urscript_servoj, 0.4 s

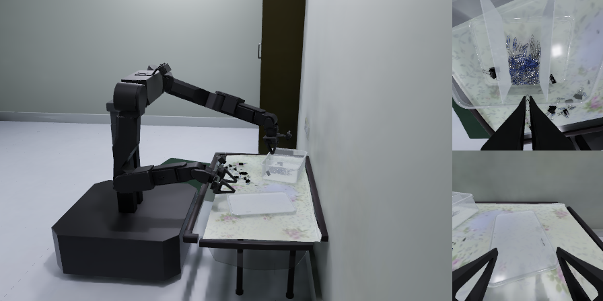R joints 5 5 -1 -106 -4 0 32, 438 -217 105, 93 1 -37, 2 -100 1, 99. L joints 64 -22 -72 53 69 11 -76, 597 206 110, 9 -3 -100, -27 -96 1, 6. Camera 598 -1754 828, -12 93 -34, 99 12 0
servoj([0.0934, 0.0794, -0.0124, -1.8474, -0.0693, -0.0035, 0.5645]) # right
rq_move(2) # right
servoj([1.1255, -0.3924, -1.2572, 0.9171, 1.2008, 0.1937, -1.3209]) # left
rq_move(239) # left

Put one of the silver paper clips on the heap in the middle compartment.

servoj([0.0970, 0.0801, -0.0132, -1.8408, -0.0707, -0.0026, 0.5544]) # right
servoj([1.1118, -0.2858, -1.2734, 0.6441, 1.1989, 0.0816, -1.2090]) # left
rq_move(250) # left
